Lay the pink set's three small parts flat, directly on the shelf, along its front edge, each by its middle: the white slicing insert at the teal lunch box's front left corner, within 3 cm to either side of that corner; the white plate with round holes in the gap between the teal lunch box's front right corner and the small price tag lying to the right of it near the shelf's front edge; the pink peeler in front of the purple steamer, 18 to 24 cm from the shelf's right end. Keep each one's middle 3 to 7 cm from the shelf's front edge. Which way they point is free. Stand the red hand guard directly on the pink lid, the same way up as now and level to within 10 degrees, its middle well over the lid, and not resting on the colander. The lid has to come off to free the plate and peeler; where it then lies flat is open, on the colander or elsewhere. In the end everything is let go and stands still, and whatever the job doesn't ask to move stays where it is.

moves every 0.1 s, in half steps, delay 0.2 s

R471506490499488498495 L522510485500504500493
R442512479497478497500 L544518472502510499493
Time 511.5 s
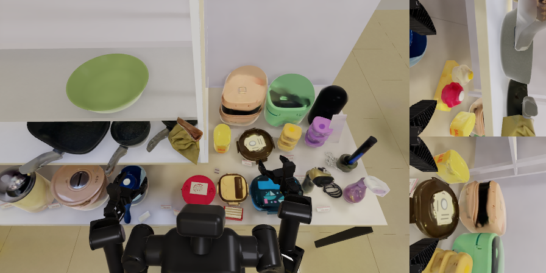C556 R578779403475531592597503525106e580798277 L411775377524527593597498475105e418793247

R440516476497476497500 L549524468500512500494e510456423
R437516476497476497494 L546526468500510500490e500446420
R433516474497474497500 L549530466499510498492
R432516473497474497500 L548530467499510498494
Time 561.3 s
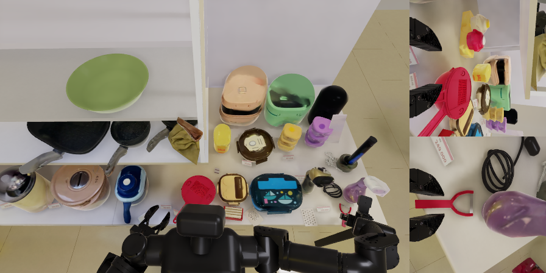C556 R680817334526589538592489463033e620700268 L445795337547524585588500452059e398731217

R483452488
R489476496
R494492499
R494500502
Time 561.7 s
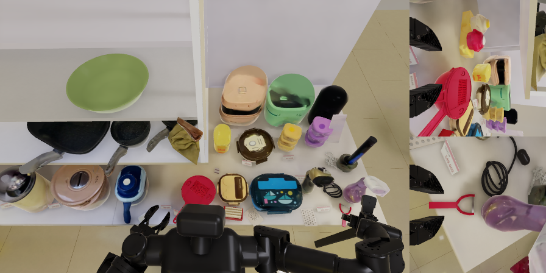C556 R677807330526589538592489463039e616692264 L445795337547524585588500452059e398731217

R496500501
hold
hold
hold
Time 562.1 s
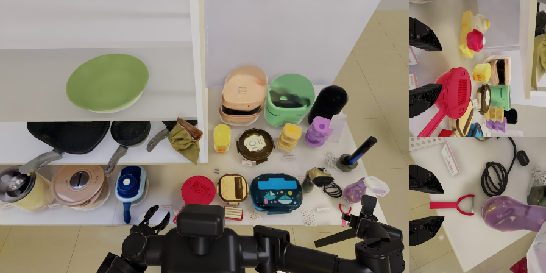C556 R677807331526589538593489464039e615691263 L445795337547524585588500452059e398731217

hold
R470498504504494502500
R439496508510486502500
R432496508510484502500
R431498507508486504506
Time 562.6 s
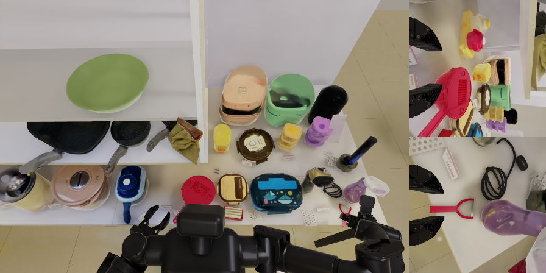C556 R671807332523587543594491468039e614690261 L445795337547524585588500452059e398731217

R429496511510484502506
R425496509510484502505
R453498505507490502500
R453498505507490502500
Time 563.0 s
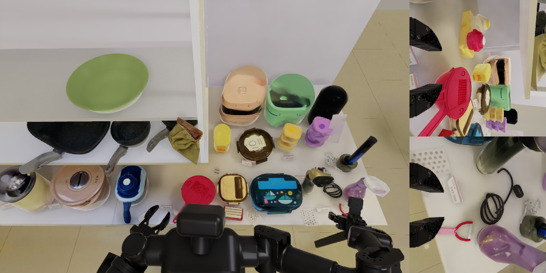C556 R656806334516585550597494478044e610688256 L445795337547524585588500452059e398731217

R439496508508486501500
R425496509508482504500
R454498506505490503500
R454496506507490502506
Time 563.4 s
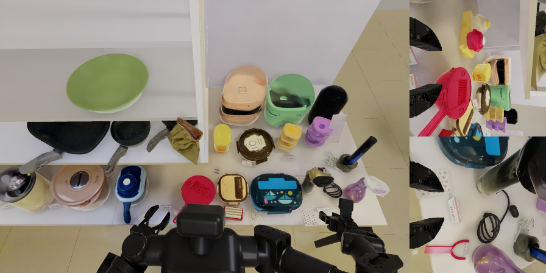C556 R644805335509582556599497488045e608687252 L445795337547524585588500452059e398731217

R438494509508486501506
R425496509510484502505
R454498506507490502500
R455498505507490502500
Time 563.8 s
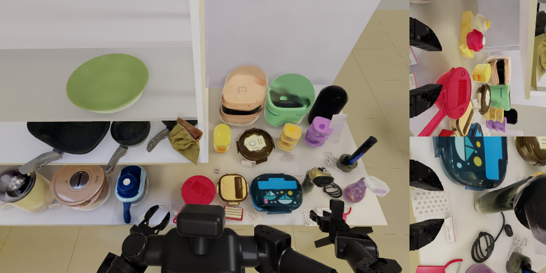C556 R633804337503579561600498497050e606687249 L445795337547524585588500452059e398731217

R441494509508486501500
R425496512510484502500
R453498509507490502500
R455498511505492503506
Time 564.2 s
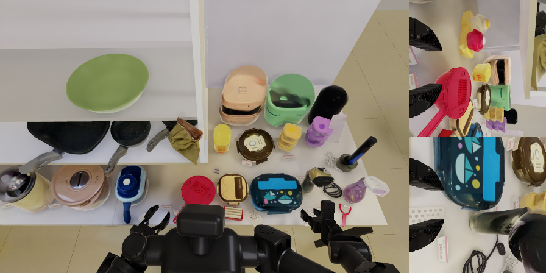C556 R621804339496575566600499507051e605687247 L445795337547524585588500452059e398731217

R440496515507488502506
R425496519510484502505
R453498512507490502500
R453498515505492503500
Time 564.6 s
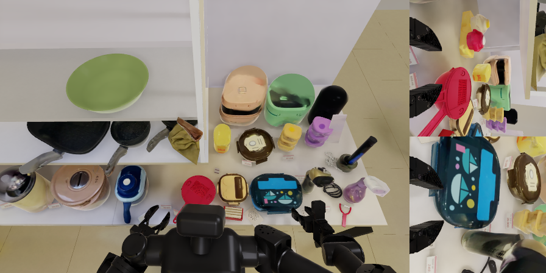C556 R610803341490572568599500515056e606688246 L445795337547524585588500452059e398731217

R439498520507488502500
R424496523511484504500
R453498515507490502500
R454500516505492503508
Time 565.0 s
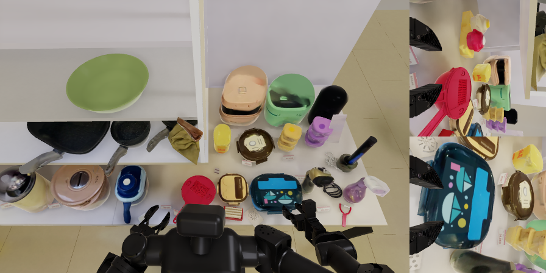C556 R599802345483568571597500523057e607691247 L445795337547524585588500452059e398731217

R442498524507490502508
R427498528508486504506
R454498519505490503500
R456498522505492503505
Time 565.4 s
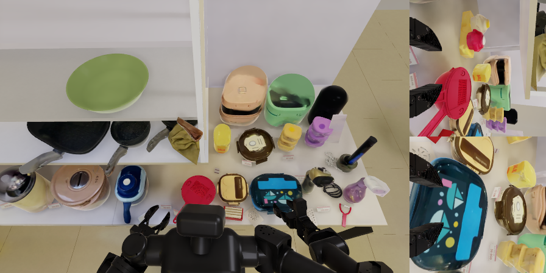C556 R588802349477565572596501529063e611694248 L445795337547524585588500452059e398731217

R444498529507490502505
R427498533508488504500
R453498522505492503500
R455498523505492503505
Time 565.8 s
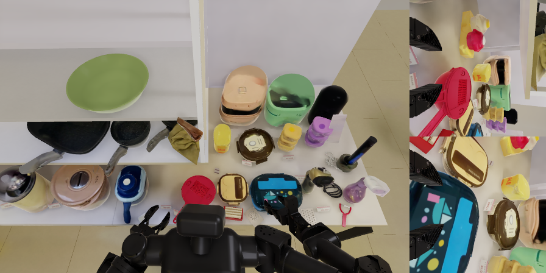C556 R578802354472562574594501535068e615699252 L445795337547524585588500452059e398731217

R447500533505490503505
R432498537507488505500
R458496524505494503500
R456498525505494503505
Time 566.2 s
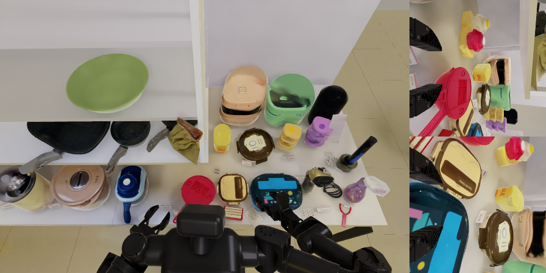C556 R567803360466558574591503541072e620706258 L445795337547524585588500452059e398731217

R446500535507492502500
R434498540508488504500
R463498527505492503500
R463500527505494503505
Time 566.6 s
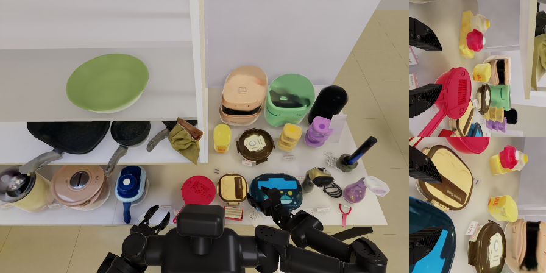C556 R556802366459554574589503546076e624714266 L445795337547524585588500452059e398731217

R449502536507492502505
R436498541508490504500
R461498528505494503500
R463500527504494502505
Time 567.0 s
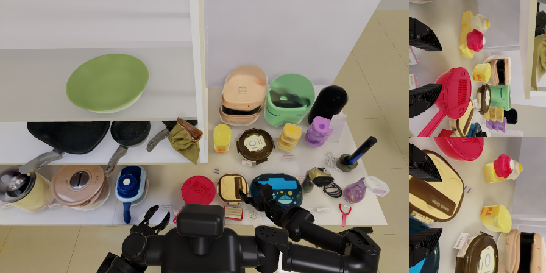C556 R547802372455550574586503551081e626721274 L445795337547524585588500452059e398731217

R452502536507492502500
R437496543508490504500
R463500527504494502500
R461498528505494503505
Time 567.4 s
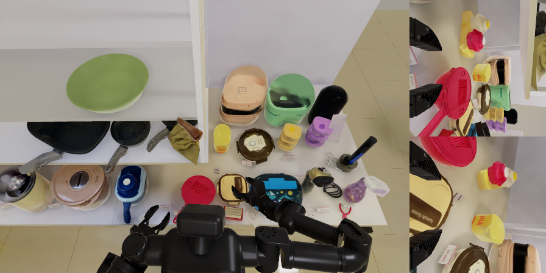C556 R537803378450547573583503555085e627729283 L445795337547524585588500452059e398731217

R449502536505494503505
R436500541508492504500
R461498528505494503500
R464500529504494502505
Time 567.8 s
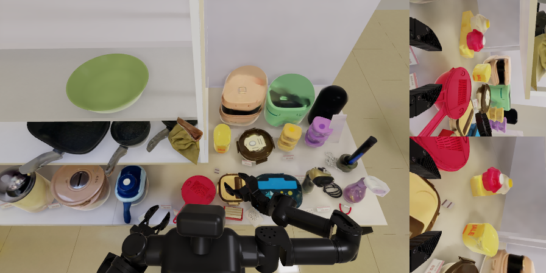C556 R526803384444542572580504560089e625738293 L445795337547524585588500452059e398731217

R452500536507492502500
R436498541508490504500
R463500527504494502500
R461498528505494503505e482538525
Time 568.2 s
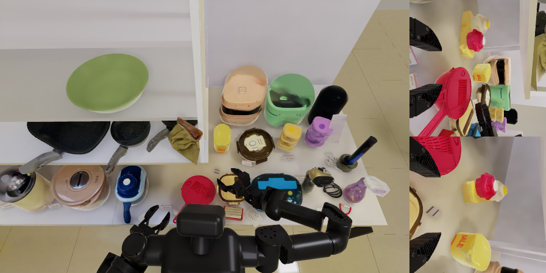C556 R517803390440539570577503564094e622744301 L445795337547524585588500452059e398731217

R450500537507494502500e474548534
R437502540507492505500
R462502526503494503500
R463504527504496502500
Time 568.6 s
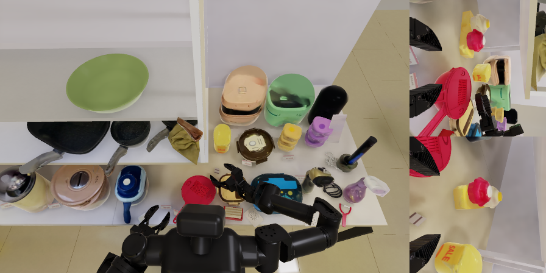C556 R506803397435535568573502569098e617753309 L445795337547524585588500452059e398731217

R450500537507494502500
R439500542507492505500
R463498530504496502500
R463500530504498502507
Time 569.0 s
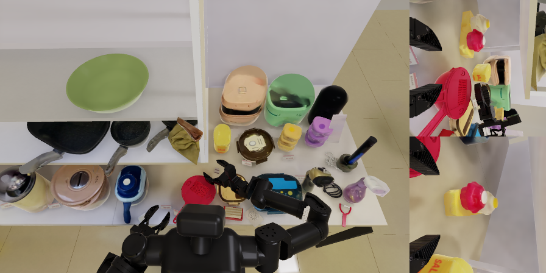C556 R497803402432531566570501572098e611758316 L445795337547524585588500452059e398731217

R452500539504500502507
R440500543504498502506
R463498530e465526520
R464500532503502500500e464528519
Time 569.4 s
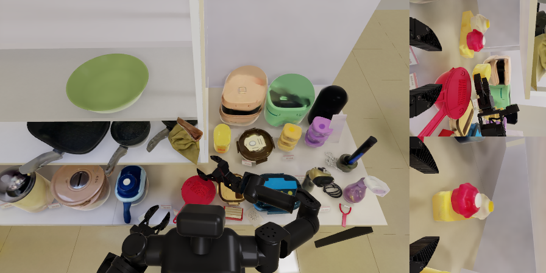C556 R487803409430529565569501573104e604763323 L445795337547524585588500452059e398731217

R454506539501506502500
R439504542
R463502530
R471500528500506500500
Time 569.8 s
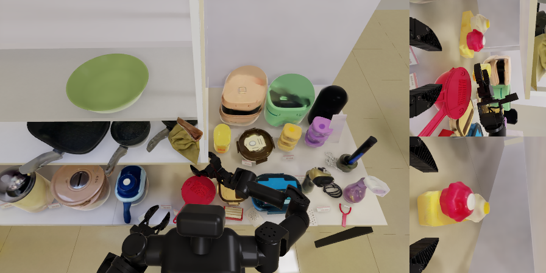C556 R477804416431528567569500572105e594768329 L445795337547524585588500452059e398731217

R471504531500508500500
R463500527
R473500524500504500500
R481500521
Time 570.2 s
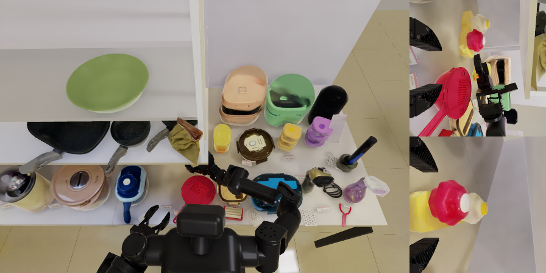C556 R471804421433528569572500569105e587770333 L445795337547524585588500452059e398731217

R484500515
R488502514502502499500e481512502
R489500512e482514499
R486502508498502501500
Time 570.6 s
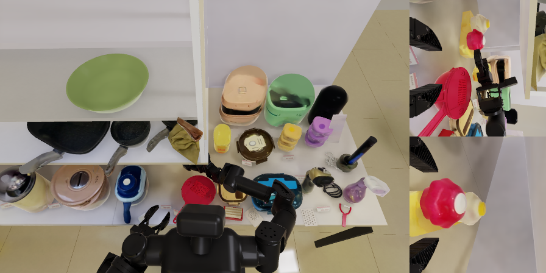C556 R468804424434528570573499569105e583771335 L445795337547524585588500452059e398731217

R490504510
R490504510500504500500
R493504508
R495502504
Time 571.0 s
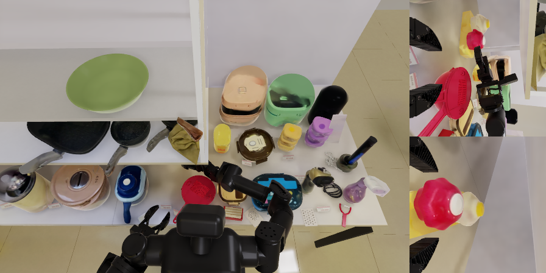C556 R466804425435528571574500568105e580773335 L445795337547524585588500452059e398731217

R501502502
hold
hold
hold
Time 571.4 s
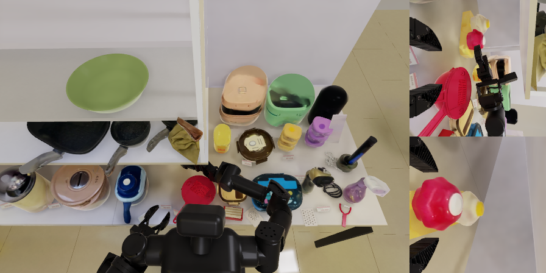C556 R465804426436528572574500567105e578773336 L445795337547524585588500452059e398731217

R494508505500504500500
R488516510499506498500
R482524512497508500500
R483526514497508500500
R483524511499506498500
R489518512499506498500
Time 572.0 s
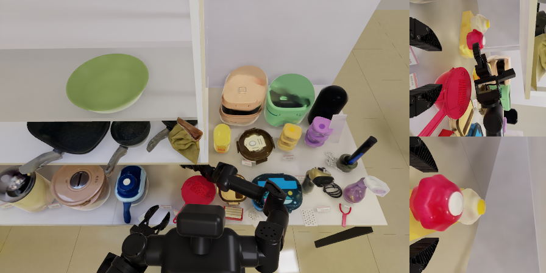C556 R462808428440529574578500563105e573775336 L445795337547524585588500452059e398731217

R490516510
R490514510
R492512509
R492512509
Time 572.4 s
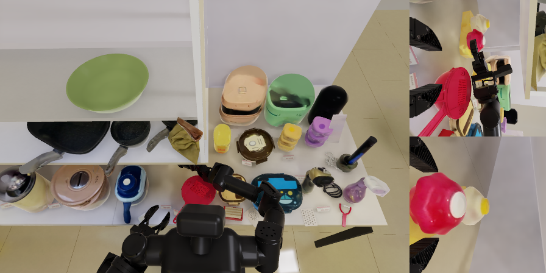C556 R460810431442529576579500561105e569776337 L445795337547524585588500452059e398731217

R497508505500500500482
R498504501500500500482
R500502500500500500485
R500502500500500500487
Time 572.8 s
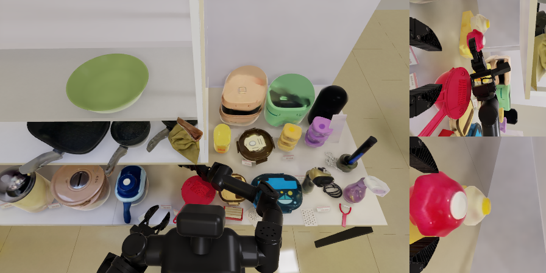C556 R459812432442529576579500561101e568776337 L445795337547524585588500452059e398731217

R499502498500500500487
R499502498500500500487
R499484498
R500466500
R501456502
R501456504
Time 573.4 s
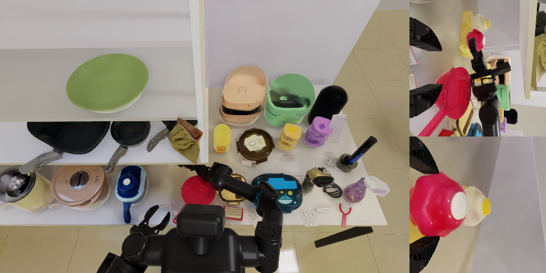C556 R459810431442530575579500561101e568776337 L445795337547524585588500452059e398731217

R500476503
R498486501
R500494500
R500494500
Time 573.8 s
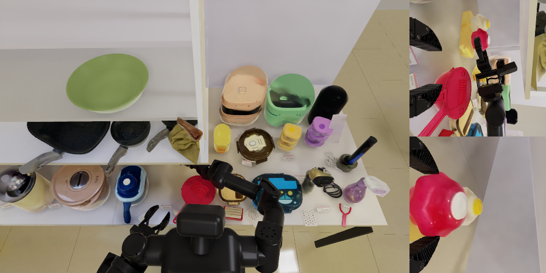C556 R459805431442530576579500561101e569774339 L445795337547524585588500452059e398731217

R501494502
R501494502
R501496502
hold
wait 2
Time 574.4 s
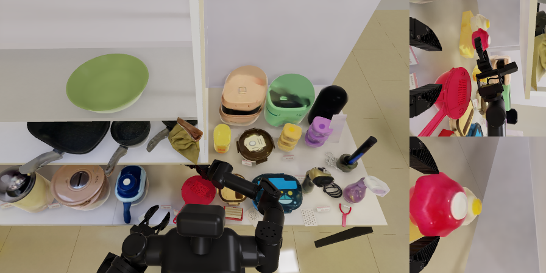C556 R460804431441529575579500562101e573773338 L445795337547524585588500452059e398731217

R523498481500494500490
R546498461500490500490
R543504468500492500490
R537504463500492500490
R545502454500490500490
R544504459499490498490
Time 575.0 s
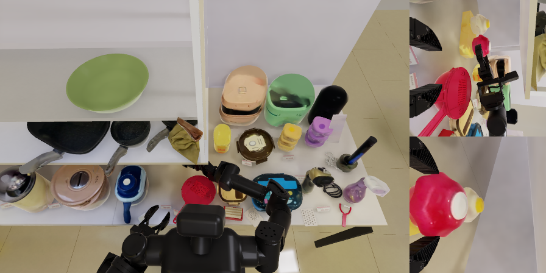C556 R467803425437529572575500566101e581772335 L445795337547524585588500452059e398731217

R544502459497490500490
R546498452498490501490e557494459
R544502459500492500490e547498460
R538496454500490500490
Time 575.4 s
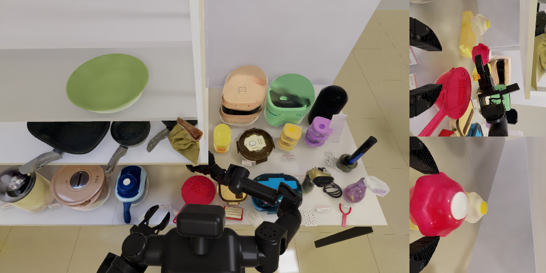C556 R478803416432529567570500572101e594769328 L445795337547524585588500452059e398731217

R537484447500488500490
R532484457500492500490
R521482450500492500490
R516478436498488501490
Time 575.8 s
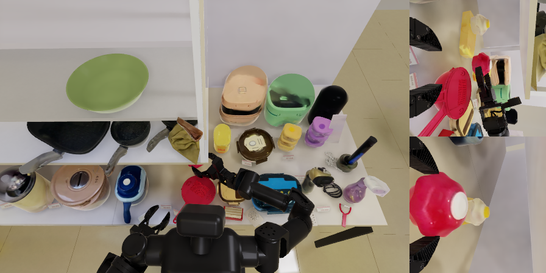C556 R485800408428529563566499576101e602766322 L445795337547524585588500452059e398731217

R513480446498490501490
R506490444500492500490
R496496431500490500490
R494502438498492501490
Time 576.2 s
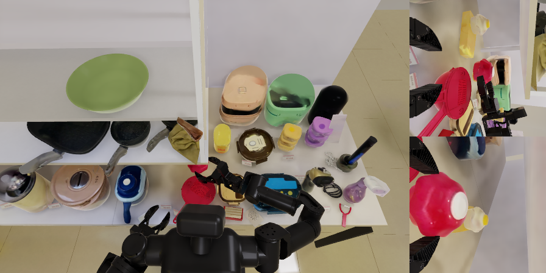C556 R487796397424529558560499580101e609762317 L445795337547524585588500452059e398731217

R493504437498492501490e513506472
R491506431499490498490e513506469
R491506438497492500490
R490504439498492501490
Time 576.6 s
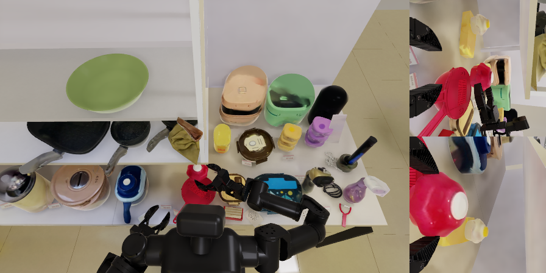C556 R486796384420529553555500583101e612761312 L445795337547524585588500452059e398731217

R491504431500492500490
R491506438500492500490
R490506436498492501490
R489508429497492500490
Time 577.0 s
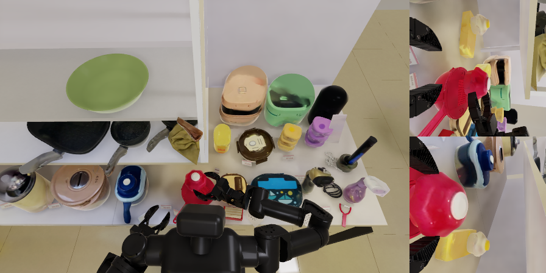C556 R484796371417529548550499586101e615760307 L445795337547524585588500452059e398731217

R492508442497492500490
R494510464
R496514475
R496516475
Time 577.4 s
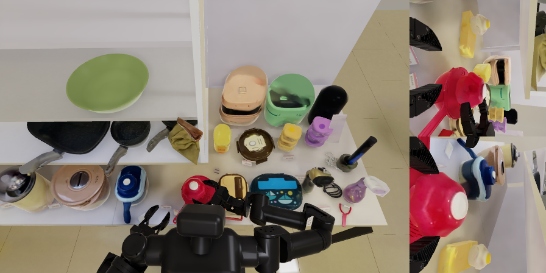C556 R483798361416529545547499588101e616760304 L445795337547524585588500452059e398731217

R495518478
R497514487498500501514
R498508494498500501505
R502504499
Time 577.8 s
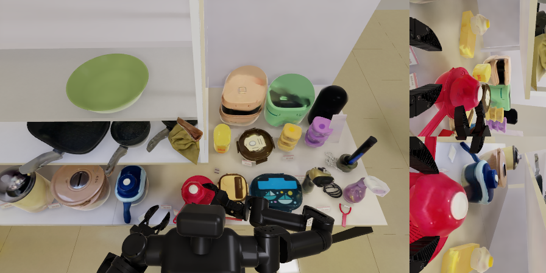C556 R482800358415529545547500588102e616761303 L445795337547524585588500452059e398731217

R500504497
R500504497
hold
hold
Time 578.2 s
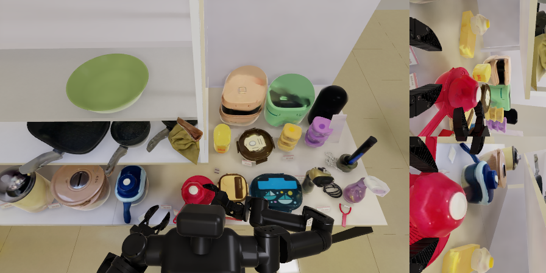C556 R482800358415529545547500588105e617760302 L445795337547524585588500452059e398731217

R518482491503500503500
R536460481505500506500
R542454476503498507500
R540454476503498507500
R533464481504500505500
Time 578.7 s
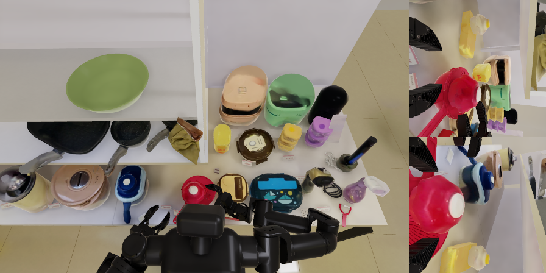C556 R488794355414525545546500589105e620754298 L445795337547524585588500452059e398731217

R525472483502500506500
R512486490
R503498495
hold
